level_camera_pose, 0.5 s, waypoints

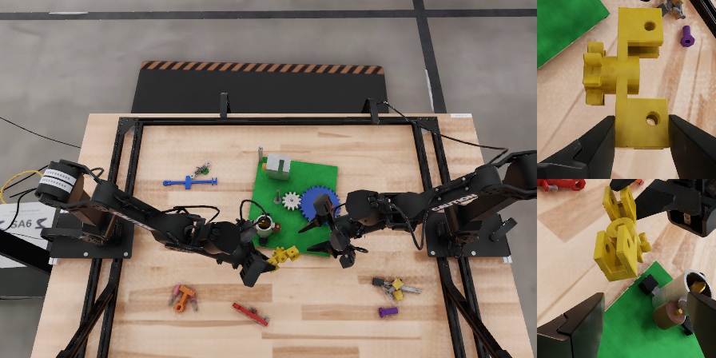R 92 931 268, -85 51 -14, -43 -51 74, 46. L -5 944 210, 82 55 -15, 32 -66 -67, 27. Camera 1042, 0 91 42, 100 1 0
R523733317415551486457449574046 L499736302582555485532434433027

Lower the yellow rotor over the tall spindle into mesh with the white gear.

R524732316414549483455445570045 L500735306586548483539417461011
